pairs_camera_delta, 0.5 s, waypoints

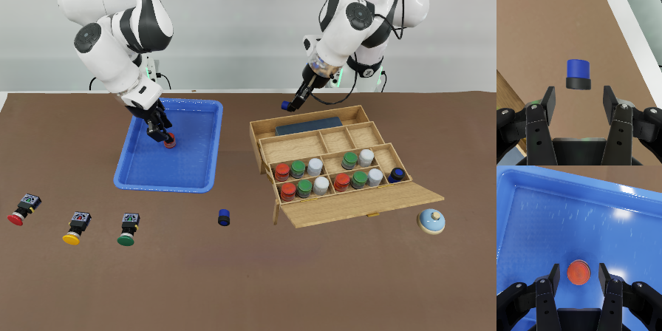R -222 -92 1066, 33 50 80, 17 81 -57, 52. L 144 -192 1161, -32 44 84, 43 -72 54, 53. Camera 873, 1 -58 -81

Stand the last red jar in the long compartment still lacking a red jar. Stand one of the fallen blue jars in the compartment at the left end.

R: position x=-3 y=+8 z=+14 rotation rx=-0.2 ry=-0.5 rz=-0.4 grip=+1 | L: position x=-4 y=+13 z=+18 rotation rx=+0.7 ry=+1.1 rz=+0.2 grip=-1
